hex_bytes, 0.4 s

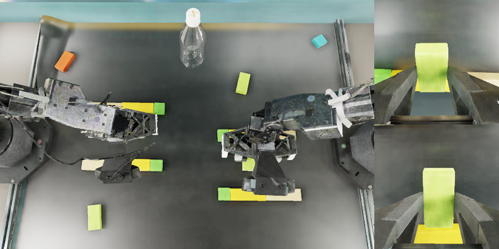R 143 654 98, -1 98 -21, -100 -1 4, 27. L -147 656 176, -1 98 20, -100 0 -4, 27. Camera 704, -1 96 27, 100 1 0

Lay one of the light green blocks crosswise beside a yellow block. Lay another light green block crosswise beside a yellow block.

84A7FE8A08067FE7CFBFE8717E788581C7FB867C25
